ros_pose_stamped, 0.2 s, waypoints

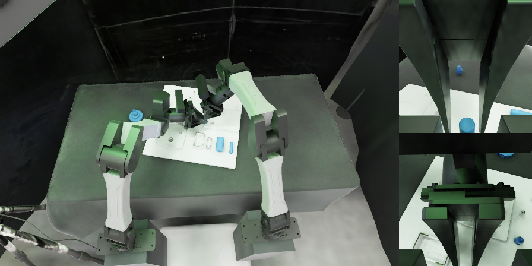R 431 -63 107, -5 70 -71, 100 7 0, 29. L 430 -56 75, 7 -99 -14, -100 -7 -1, 13. Camera -117 -12 889, 51 -2 -86, -7 -100 -2
right_pose: {position: {x: 0.4315, y: -0.0627, z: 0.1070}, orientation: {x: -0.630, y: -0.676, z: -0.260, w: 0.281}}
right_gripper: {position: 0.0288}
left_pose: {position: {x: 0.4296, y: -0.0556, z: 0.0749}, orientation: {x: 0.550, y: -0.516, z: 0.483, w: 0.445}}
left_gripper: {position: 0.0133}

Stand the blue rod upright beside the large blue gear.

right_pose: {position: {x: 0.4283, y: -0.0830, z: 0.1184}, orientation: {x: -0.632, y: -0.674, z: -0.259, w: 0.281}}
right_gripper: {position: 0.0286}
left_pose: {position: {x: 0.4284, y: -0.0295, z: 0.0751}, orientation: {x: 0.556, y: -0.511, z: 0.484, w: 0.442}}
left_gripper: {position: 0.0065}
